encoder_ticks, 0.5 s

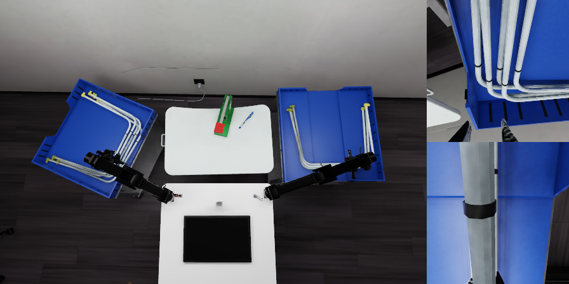R joints -71 152 139 -71 2 18, 155 -807 77, -3 -11 -99, -100 1 3, 12. L joints 64 114 86 -55 34 -92, 269 615 161, 47 -13 -87, 44 89 10, 24. Camera 6 3 1712, 20 1 -98, -3 -100 -2
1241,3779,3625,1241,2067,2255,12,2771,3340,3027,1428,2440,1006,24

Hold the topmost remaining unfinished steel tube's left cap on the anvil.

1236,3759,3618,1234,2052,2246,0,2768,3346,3025,1418,2434,999,25
